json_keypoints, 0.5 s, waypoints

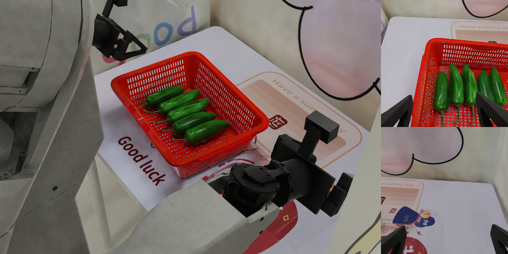R 439 -257 269, 92 -2 -38, -1 -100 2, 89. L 449 295 215, 81 -16 -56, -12 -99 10, 67. Base. Head 0 61. Camera -76 -506 870, 47 54 -70, 75 -66 0
{"right": {"points": [328.4, -254.2, 314.8, 440.0, -202.3, 267.7, 438.6, -311.1, 270.3]}, "left": {"points": [351.3, 313.9, 282.4, 443.8, 252.0, 219.8, 454.4, 338.3, 211.0]}, "base": [0.0, 0.0, 0.000], "head": [0.000, 1.072]}

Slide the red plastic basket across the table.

{"right": {"points": [328.4, -254.2, 314.7, 440.0, -202.3, 267.8, 438.7, -311.1, 270.4]}, "left": {"points": [374.7, 371.3, 253.6, 453.8, 305.9, 180.6, 466.9, 379.9, 168.3]}}
